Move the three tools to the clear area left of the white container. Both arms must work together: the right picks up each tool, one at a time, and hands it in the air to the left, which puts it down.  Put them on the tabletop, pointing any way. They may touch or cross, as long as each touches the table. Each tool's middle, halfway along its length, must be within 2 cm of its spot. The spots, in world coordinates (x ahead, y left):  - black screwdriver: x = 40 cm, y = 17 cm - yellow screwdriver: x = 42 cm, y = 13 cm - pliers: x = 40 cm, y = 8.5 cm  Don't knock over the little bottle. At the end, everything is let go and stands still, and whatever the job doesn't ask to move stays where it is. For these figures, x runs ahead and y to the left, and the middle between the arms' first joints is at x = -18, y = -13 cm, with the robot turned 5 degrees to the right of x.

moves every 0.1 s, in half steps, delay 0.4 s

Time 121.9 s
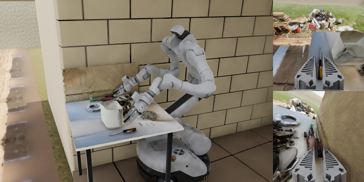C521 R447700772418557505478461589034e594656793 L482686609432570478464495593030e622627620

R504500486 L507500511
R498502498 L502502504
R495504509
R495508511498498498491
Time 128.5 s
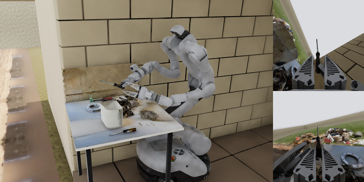C521 R471651688437522426428518567025e594656790 L477648675406467506533413537050e640653680

R498494500
R500496500
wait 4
L478496501502504498500
L457492505505508495500
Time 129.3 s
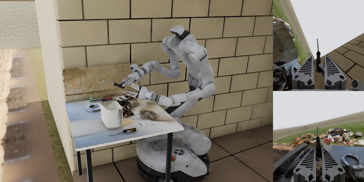C521 R471650688437521425428518567025e594656790 L477648675406467506533413537050e639653680

L441484503507510495500
L433478504506510497500
L443480503504506498500
L455482503
L478490501502502500460
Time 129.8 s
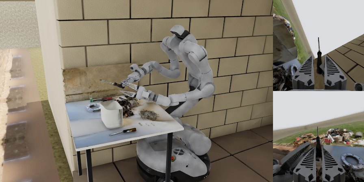C521 R471650688437521425428518567025e594656790 L471647676405470509532411534050e636655678

L492494499502500500460
L498500498502500500470
L498502496500500500475
L498502498500500498475
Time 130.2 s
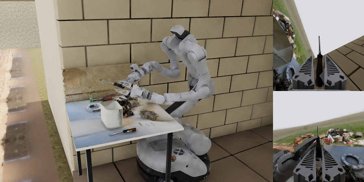C521 R471650688437521425428518567025e594656790 L461644677405471512532410531040e627658675

L500502496502498498475
L500502496
L500502496
hold
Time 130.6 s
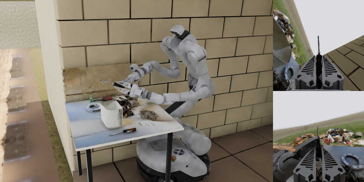C521 R471650688437521426428518567025e594656790 L460644678405470513532410531026e627658675

hold
R500500498500500500523
R500500498500500500523
R500500500500500500520
L500496502
L500496502
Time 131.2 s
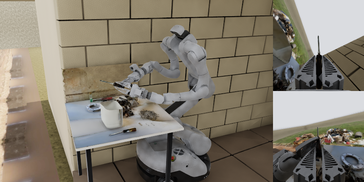C521 R471650688437521426428518567025e594656790 L460644678405471513532410530026e627658675

L500496502
hold
R511498524502502500500
R523494547502504500500
